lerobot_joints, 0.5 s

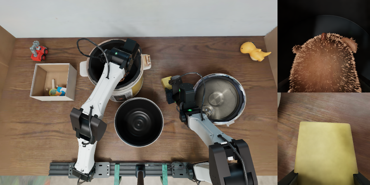R joints 11 97 41 14 -7 -5, 407 -160 70, 70 24 -67, 31 -95 -2, 48. L joints -24 134 131 -78 -24 -73, 475 120 150, 29 32 -90, 78 -62 3, 67. Camera 156 0 858, 27 1 -96, 0 -100 -1
{"right_j1.pos": 10.6, "right_j2.pos": 96.7, "right_j3.pos": 40.6, "right_j4.pos": 13.8, "right_j5.pos": -7.2, "right_j6.pos": -4.8, "right_grip.pos": 52, "left_j1.pos": -24.2, "left_j2.pos": 134.3, "left_j3.pos": 131.0, "left_j4.pos": -77.9, "left_j5.pos": -23.9, "left_j6.pos": -73.5, "left_grip.pos": 73}

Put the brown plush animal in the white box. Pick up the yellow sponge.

{"right_j1.pos": 10.9, "right_j2.pos": 80.7, "right_j3.pos": 50.9, "right_j4.pos": -11.5, "right_j5.pos": -6.8, "right_j6.pos": -4.6, "right_grip.pos": 47, "left_j1.pos": -24.6, "left_j2.pos": 121.7, "left_j3.pos": 131.6, "left_j4.pos": -78.0, "left_j5.pos": -21.3, "left_j6.pos": -63.7, "left_grip.pos": 68}
